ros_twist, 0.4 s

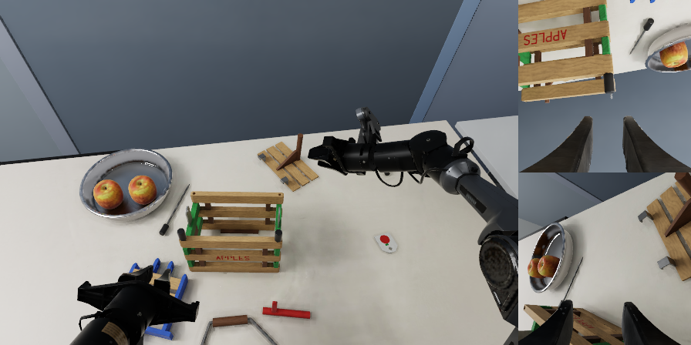R 498 -174 197, 52 69 -49, 12 -63 -77, 33. L 236 145 232, 77 -14 -62, 25 96 9, 23. Camera 0 7 746, 65 -7 -76, -10 -99 0

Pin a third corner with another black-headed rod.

right_twist: {linear: {x: 0.035, y: -0.052, z: -0.011}, angular: {x: 0.35, y: 0.32, z: -0.53}}
right_gripper: {position: 0.034}
left_twist: {linear: {x: 0.000, y: 0.000, z: 0.000}, angular: {x: 0.00, y: 0.00, z: 0.00}}
left_gripper: {position: 0.023}
